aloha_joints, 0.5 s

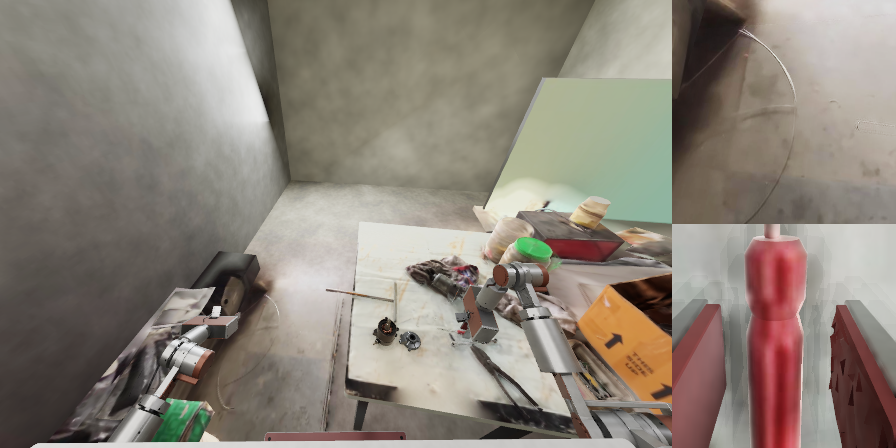R joints 124 -67 -96 -77 24 110 -77, 461 -455 21, 0 0 -100, 97 -23 0, 24. L joints -80 -89 103 -101 16 44 -18, 550 420 -15, 75 1 -66, -1 -100 -3, 84. Torso joints 84. Base. Camera 58 -2 801, 80 0 -61, -1 -100 0
[-1.394, -1.560, 1.801, -1.770, 0.287, 0.776, -0.311, 1.00, 2.173, -1.165, -1.674, -1.342, 0.419, 1.920, -1.340, 0.29, 0.084, 0.000, 0.000, 0.000]

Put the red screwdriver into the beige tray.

[-1.394, -1.560, 1.801, -1.770, 0.287, 0.776, -0.311, 1.00, 2.167, -1.166, -1.675, -1.338, 0.419, 1.910, -1.340, 0.00, 0.084, 0.000, 0.000, 0.000]
